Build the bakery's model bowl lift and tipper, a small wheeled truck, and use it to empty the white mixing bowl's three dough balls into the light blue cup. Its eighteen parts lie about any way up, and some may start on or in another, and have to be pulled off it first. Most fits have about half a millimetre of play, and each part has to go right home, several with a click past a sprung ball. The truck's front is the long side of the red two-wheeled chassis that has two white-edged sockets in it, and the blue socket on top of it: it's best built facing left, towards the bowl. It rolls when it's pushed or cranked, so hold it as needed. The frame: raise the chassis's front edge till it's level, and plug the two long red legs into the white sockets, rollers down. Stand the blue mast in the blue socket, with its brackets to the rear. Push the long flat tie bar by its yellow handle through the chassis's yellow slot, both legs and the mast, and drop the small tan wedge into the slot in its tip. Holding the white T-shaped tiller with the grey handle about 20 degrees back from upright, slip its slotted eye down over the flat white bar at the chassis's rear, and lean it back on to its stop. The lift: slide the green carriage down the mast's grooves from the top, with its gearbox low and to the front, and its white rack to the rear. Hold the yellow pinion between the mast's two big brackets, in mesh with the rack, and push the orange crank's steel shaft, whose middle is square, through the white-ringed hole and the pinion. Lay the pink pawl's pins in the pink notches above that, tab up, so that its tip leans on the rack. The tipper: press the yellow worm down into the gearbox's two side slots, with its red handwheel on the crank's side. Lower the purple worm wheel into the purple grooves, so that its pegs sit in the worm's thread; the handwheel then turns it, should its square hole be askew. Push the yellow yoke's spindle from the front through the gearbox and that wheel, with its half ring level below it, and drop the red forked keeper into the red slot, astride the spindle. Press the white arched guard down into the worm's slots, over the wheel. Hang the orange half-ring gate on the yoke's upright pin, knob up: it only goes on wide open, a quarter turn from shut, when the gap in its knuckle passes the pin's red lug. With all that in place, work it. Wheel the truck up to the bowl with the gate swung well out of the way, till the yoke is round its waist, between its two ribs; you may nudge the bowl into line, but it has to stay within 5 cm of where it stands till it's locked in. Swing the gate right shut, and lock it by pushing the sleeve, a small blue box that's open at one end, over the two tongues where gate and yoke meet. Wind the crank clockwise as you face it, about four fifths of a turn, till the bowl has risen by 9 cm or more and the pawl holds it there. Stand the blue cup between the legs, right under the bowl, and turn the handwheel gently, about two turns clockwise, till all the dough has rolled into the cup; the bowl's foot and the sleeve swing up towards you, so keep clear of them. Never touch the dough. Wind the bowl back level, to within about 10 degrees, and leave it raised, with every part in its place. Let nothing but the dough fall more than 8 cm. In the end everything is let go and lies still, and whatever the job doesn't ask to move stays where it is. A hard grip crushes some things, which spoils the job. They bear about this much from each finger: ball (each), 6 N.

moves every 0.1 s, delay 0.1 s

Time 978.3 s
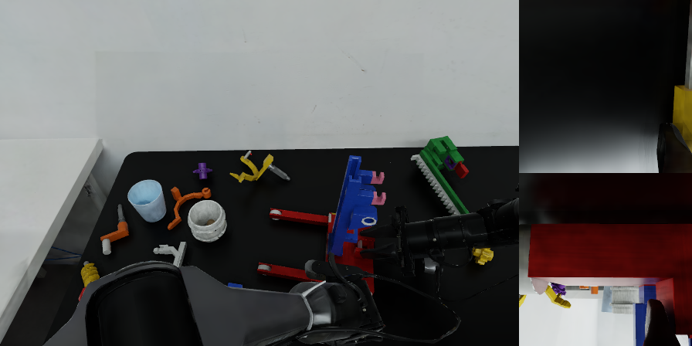C548 R545647332414547519479501402036 L526656293505598521598499481018

L504499510
L504498510
L504498511
L504498511
L504498512
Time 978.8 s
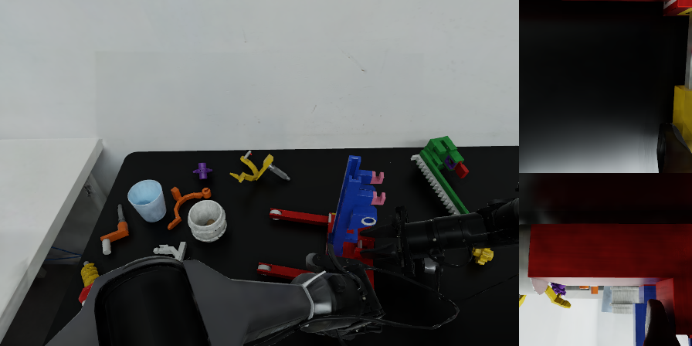C548 R545647332414547519479500402036 L526656296505598521598499482018

L504498512
L504498509
L504498509
L504498509
L504498511
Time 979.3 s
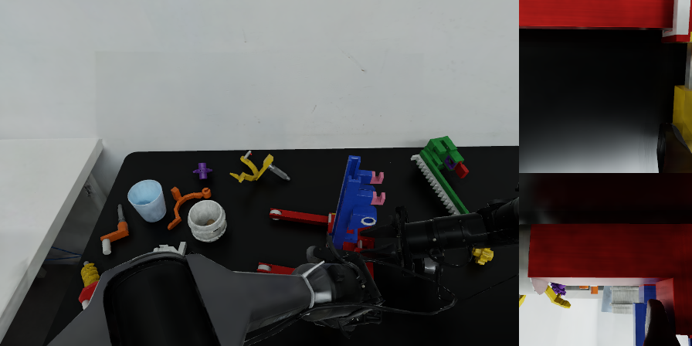C548 R545647332414547519479500402036 L527656300505598521598499481018

L504498511
L504498511
L504498508
R499500499 L504497507
R499500497499499500490 L504497506501500499490
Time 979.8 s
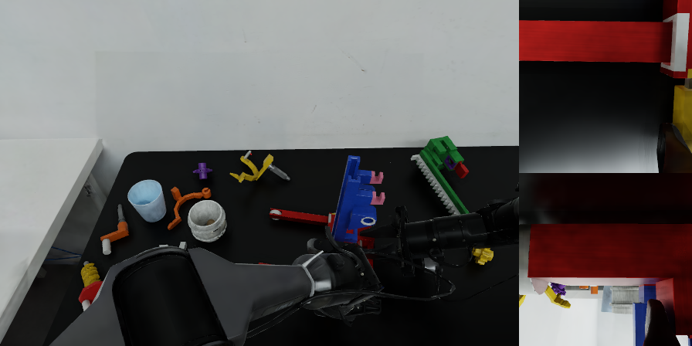C548 R545647332414547519479500402036 L528656303505598521598499481018

R498500495 L504496507
R497500494 L504496509502500498490
R496500493499498501490 L505495511502501497490
R495501491498497501490 L505494511502501497490
R495501491498497501490 L506494511503501497490
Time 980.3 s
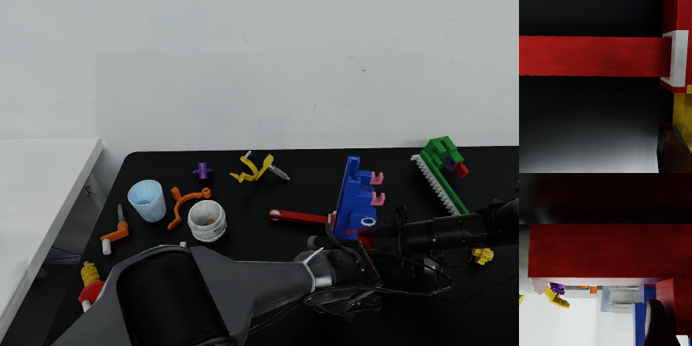C548 R545647332414547518479500402036 L528656305505598521598499482018

R494501489498497501490 L506493513503501496490
R495500490498497501490 L506493513503501496490
R495501490498497501490 L506493513503501496490
R495501490498497501490 L506493512503501496490
R495501490498497501490 L506493513503501496490
R496500493 L505495510502501497490
R498500495499499500490 L505496508502501498490
R498500496 L505496507
R499500498499500500490 L504496506
R501500501500501500490 L504497505501501498490
R502499503500501499490 L503498504
R504499505501502499490 L503498503
R504499506 L503498502501501499490
R504499506 L503498502
R504499506 L503498503
R503500505 L503498503
R503500504 L503498502
R504500504 L503498502
R504500504 L503498502
R503500504 L503499502
R503500504 L503499502
R503500504 L503498502
R503500504 L502499502
R503500504 L502499502
R503500503 L502499502
R503500503 L502499502
R502500503 L502499502
R502500503 L502499502
R501500502 L502499501
R501500502
R501500502
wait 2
R501500501500501499519 L500501499499500500519
R501500501500501499519 L498503497499499501519
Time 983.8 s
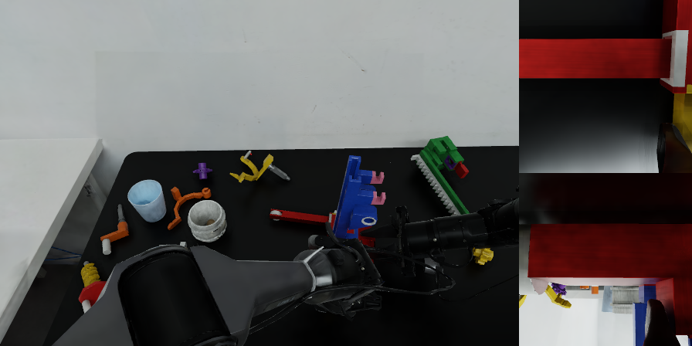C548 R545647332414547519479500402037 L528656305505597522598499481019

R509495499500500500516 L498503497499499501515
R517491496 L489512489496497505500
R524487494 L485506484494497506500
R526485493 L484496481494497506500
R527483498508496497500 L483488480494497506500
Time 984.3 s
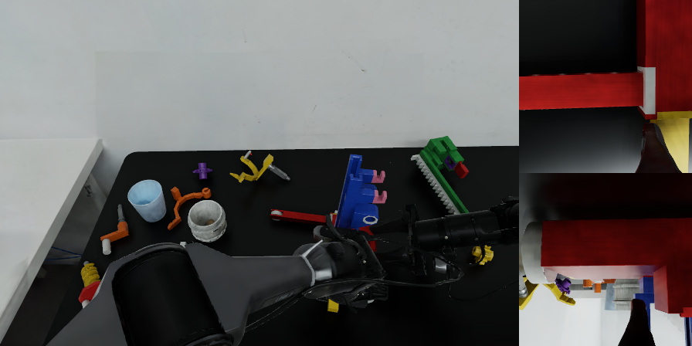C548 R550644331414548519478499403053 L532652308511596526598494479036

R527482504514494494500 L481484478494496507500
R525484508518492491477 L467495467487495512500
R522487510519491491477 L456504456481495517500
R518491509516492492487 L452512453479495519500
R517494509516492491500 L445514451477496521540
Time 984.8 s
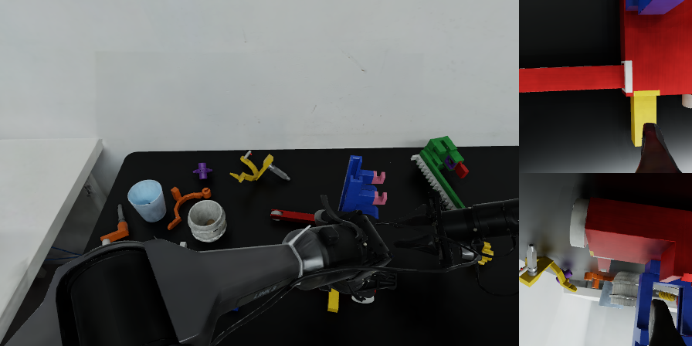C548 R560638333417552521485516402031 L531639306513596525597492478036

R518494510517492490500 L441514451476496522540
R517495510515493491500 L443513454477497521528
R518497512516493490500 L440511457476497521508
R519498513516493489500 L438509458476498522500
R518499512515493489500 L440509460477498521500
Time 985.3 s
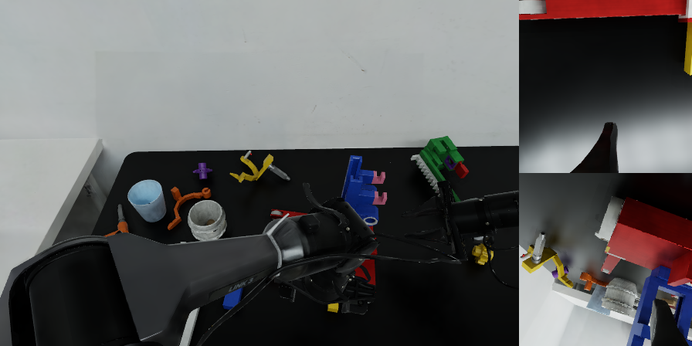C548 R565636336421556523496533406030 L518636298500600509598502479077

R518499512515493489500 L440510471479499518500
R518499512515493489500 L440510482481500515500
R518499513515493488500 L441511489482500514500
R518499513515493488500 L442513492483500513500
R519499514515492488500 L443515493484499513500
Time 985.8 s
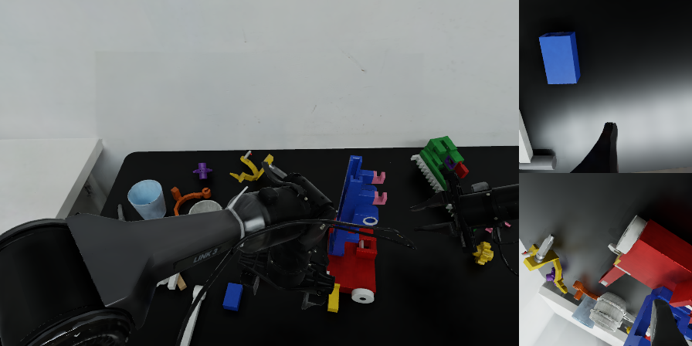C548 R570636339426562526509548413030 L502634301491600498597508475078

R519499514515492488500 L444516495485499513500
R519499514515492488500 L443516494486498513500
R519500513514492488500 L443517493486498513500
R519500514514492487500 L443518492485497513500
R519500514514492487500 L444517490485496512500
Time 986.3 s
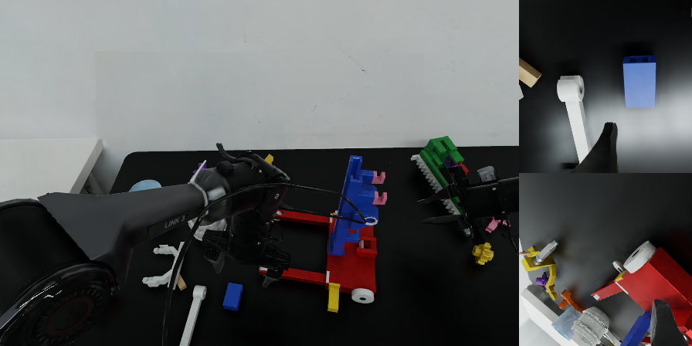C548 R575635343432567529524559423030 L486636311486599496596512474078

R519500514514492487500 L444518488484495512500
R519500514514491487500 L444520486484495512500
R519501514513491487500 L444520483483494512500
R519501514513491487500 L444521480482493511500
R519502514513492487500 L445522478482493510500
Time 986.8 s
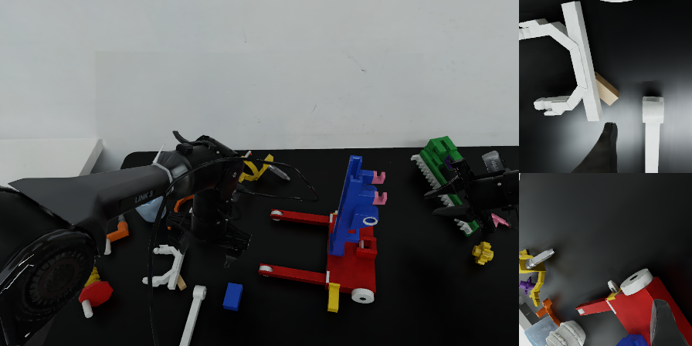C548 R580635347438571533541565436030 L469637321481598495596517477078

R515503510509494490500 L460520472482494509500
R515504511509494490500 L461520470482493507500
R517504512509493489500 L458519470482491506500
R519505513511492487500 L452520471481490506500
R520504514511491486500 L451522476484488504500
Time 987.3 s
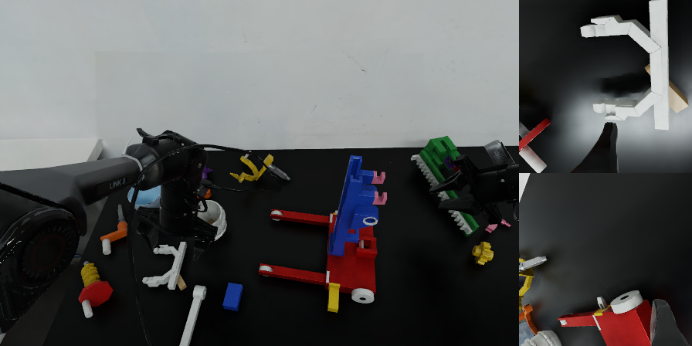C548 R584635351444574537554566447030 L453638325478597491596520483078

R521504514511491486500 L454524479487487501500
R520504514511491486500 L459525482490487499500
R522504515512490485500 L463526486494486497500
R523505516512489483500 L466527489497485495500
R520504513510491486500 L477526484495488496500
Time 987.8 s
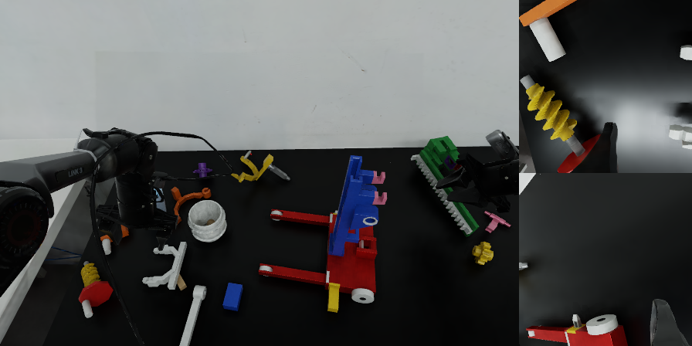C548 R590635355452578541569562463030 L435641332481598493598518497078

R522504514510490485500 L480525485496487494500
R524504516511489483500 L481525487498485492500
R527504519513488480500 L480523491501483491500
R528504519513487479500 L479522492502481491500
R530504519512487478500 L482519492503481490500
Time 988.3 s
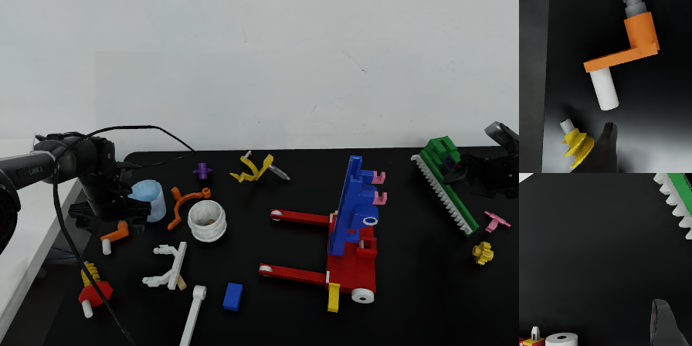C548 R596636360461580545584551482030 L422642341488599508598511514078

R530504518511487478500 L484517492503481490500
R531505518511487478500 L486515493504481490500
R530505517510487479500 L488514492504482490500
R524504512508490484500 L496516486499486491500
R523504511507491484500 L505520479494490492500
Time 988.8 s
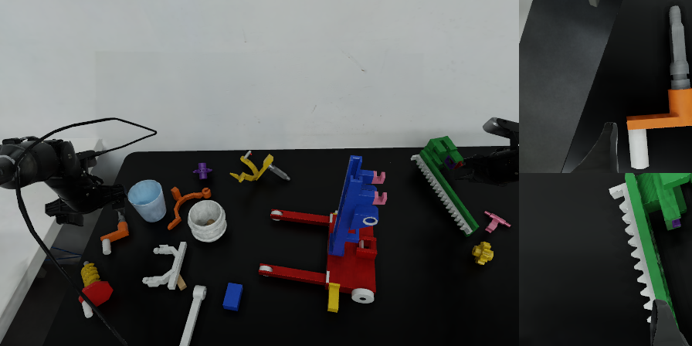C548 R605638366473582550595530502030 L410639350491596528594499534078

R522503511506491484500 L512523474490493492500
R523503511506492484500 L514524473488494492500
R518503508504494488500 L515524472488495493500
R517503507504495490500 L515524472488496493500
R516503506503495490500 L513522475489496494500
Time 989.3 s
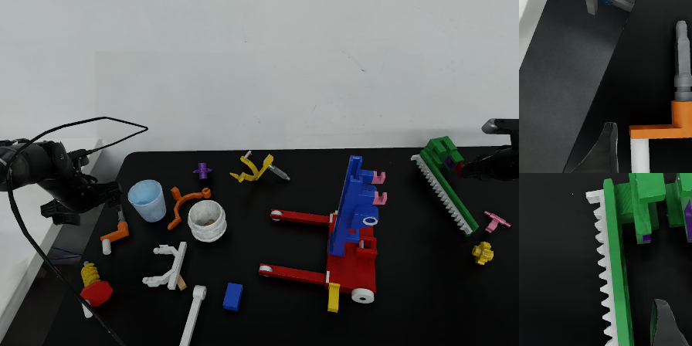C548 R611639369480583553598515513030 L409640350493595529592495538078

R516503506504495490500 L509516483492498496500
R517503506504495490500 L505510490495499498500
R517503506503495490500 L503506495497500499500
R517502507503496490500 L502503498
R514502506503497492500
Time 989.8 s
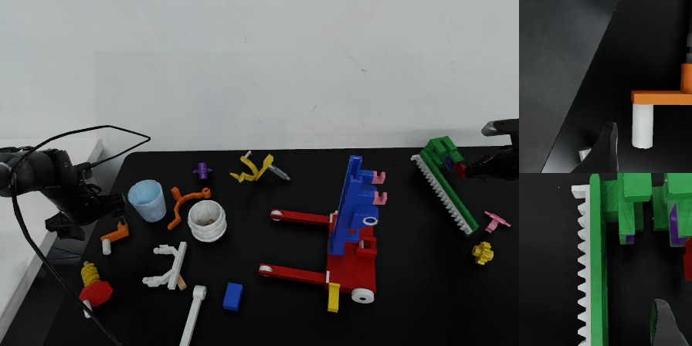C548 R614640370484583554598507519030 L411644344496598521591495541078

R511502504502498494500
R509501503502499496500
R508501503502499496500
R508501503502499496500
R508500503502499497500
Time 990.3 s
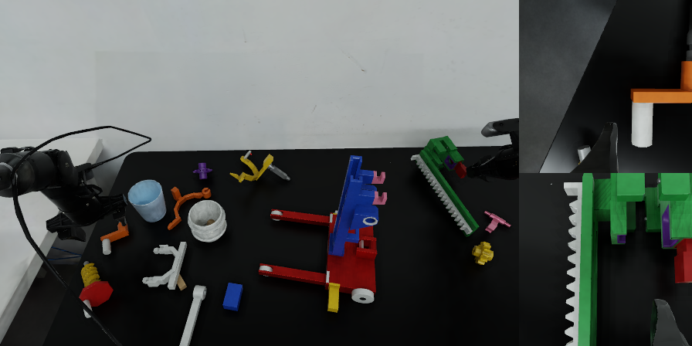C548 R616641371486583554598503522030 L412644344496598521591495541078

R506500502
R504500502
hold
hold
hold
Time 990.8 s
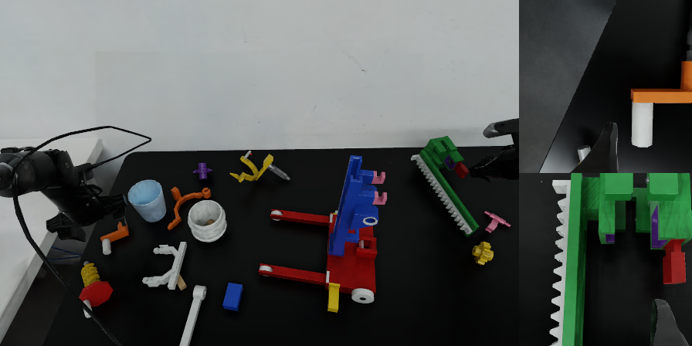C548 R618641371487582555597500522030 L412644344496598521591495541078

hold
R499508506500501500500
R499515512
R498519514
R496517513500501501500
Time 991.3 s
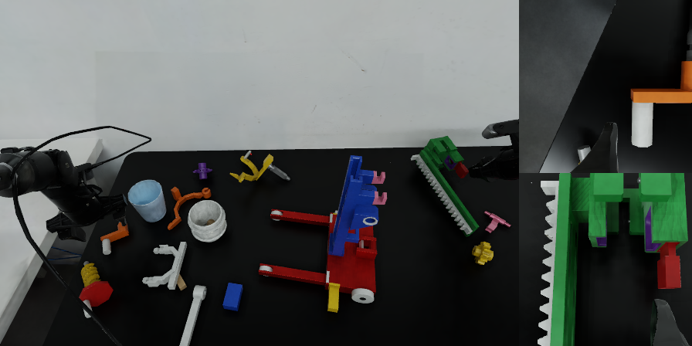C548 R619644373488582556598499521030 L412644344496598521591495541078

R493513511
R494510510
R494508509
R495507507
R494507507
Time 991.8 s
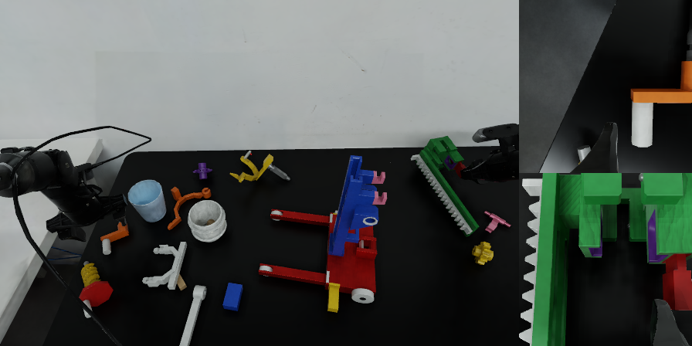C548 R619649377488582556598500521030 L412644344496598521591495541078

R495504505
R494504505
R494505505
R495504504
R495503503
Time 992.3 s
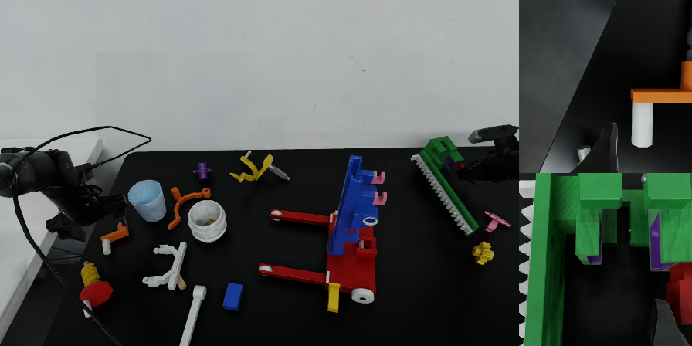C548 R618651379488582556598500521030 L412644344496598521591495541078

R496501502
R496500502
R495500501
R495500501
R496500501
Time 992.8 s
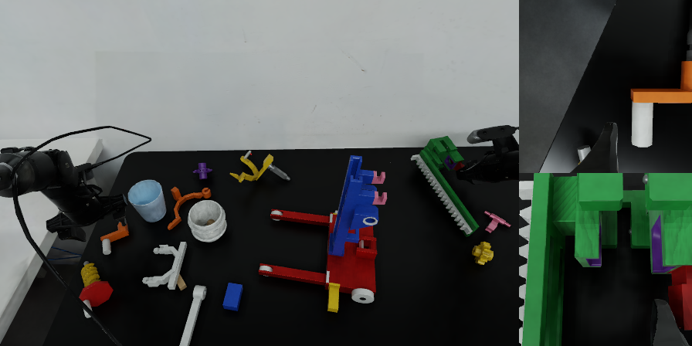C548 R618652379488582556598500521030 L412644344496598521591495541078

R497500500
hold
hold
hold
hold
R500500500500500499470
